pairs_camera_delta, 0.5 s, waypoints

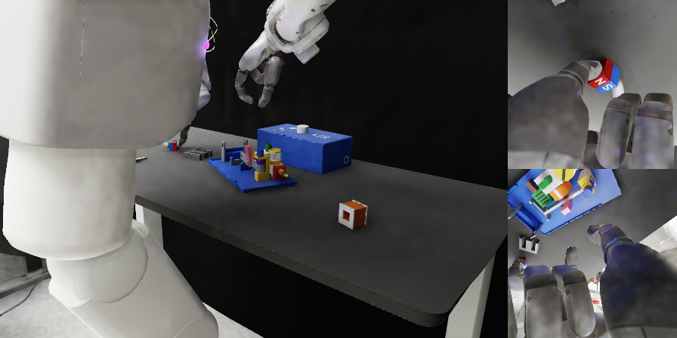R 6 -156 984, 5 89 46, 64 33 -69, 28, tips -42 -81 195, -38 -115 195, -19 -80 97, 0 -82 92, 20 -87 81. L -254 -76 1344, 8 91 41, -98 0 19, 21, tips -41 86 194, -40 115 196, -17 78 100, 1 80 93, 21 82 84. Camera 347, 0 -95 -30

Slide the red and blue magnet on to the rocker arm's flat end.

R: rotation rx=+0.0 ry=-0.1 rz=+0.1 grip=+2 thumb thumb_x=+0 thumb_y=+0 thumb_z=+0 index index_x=+0 index_y=+0 index_z=+0 middle middle_x=+0 middle_y=+0 middle_z=+0 little little_x=+0 little_y=+0 little_z=+0 | L: position x=+1 y=-42 z=-13 rotation rx=-0.7 ry=+3.6 rz=+1.6 grip=-21 ring ring_x=+0 ring_y=+0 ring_z=+0
